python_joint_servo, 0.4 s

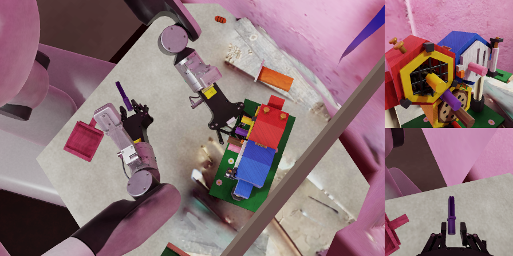R joints 71 35 -112 -86 28 -27 43, 242 22 30, -45 69 -57, 70 67 25, 23. L joints -11 27 41 -89 -25 4 -1, 498 32 57, 78 -57 -25, -59 -81 -2, 0. Camera 459 -202 1343, -5 17 -98, 96 29 0
right.servo_j([1.231, 0.610, -1.957, -1.509, 0.484, -0.467, 0.757])
right.gripper.move(0.023)
left.servo_j([-0.194, 0.467, 0.718, -1.548, -0.444, 0.077, -0.011])
left.gripper.move(0.000)

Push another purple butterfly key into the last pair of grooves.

right.servo_j([1.210, 0.589, -1.961, -1.493, 0.469, -0.467, 0.738])
left.servo_j([-0.198, 0.453, 0.726, -1.543, -0.437, 0.085, -0.002])
